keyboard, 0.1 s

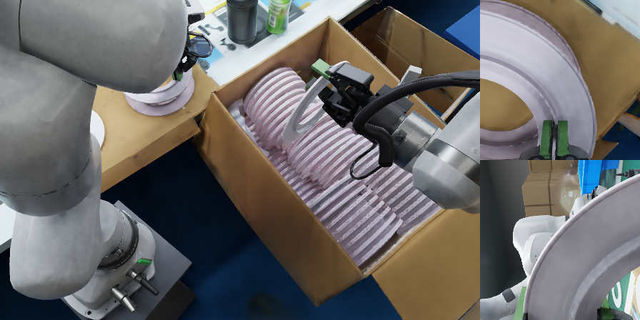R 141 550 424, -73 -1 68, -1 100 0, 49. L -163 780 605, 1 100 -5, 96 -2 -29, 7. Camera 863, 0 91 42, 100 0 0

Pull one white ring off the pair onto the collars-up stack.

R> x40 L> f3 x7
